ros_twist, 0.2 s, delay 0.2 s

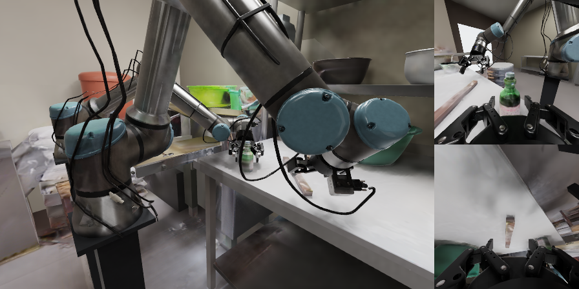R 483 -564 126, 54 54 -64, -71 71 1, 87. L 471 -335 107, -67 -67 -30, -71 71 0, 75. Camera -78 -794 378, 63 72 -29, 75 -66 0

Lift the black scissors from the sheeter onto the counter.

right_twist: {linear: {x: 0.000, y: 0.000, z: 0.000}, angular: {x: 0.00, y: 0.00, z: 0.00}}
right_gripper: {position: 0.087}
left_twist: {linear: {x: 0.028, y: 0.029, z: 0.036}, angular: {x: 0.00, y: 0.00, z: 0.00}}
left_gripper: {position: 0.074}
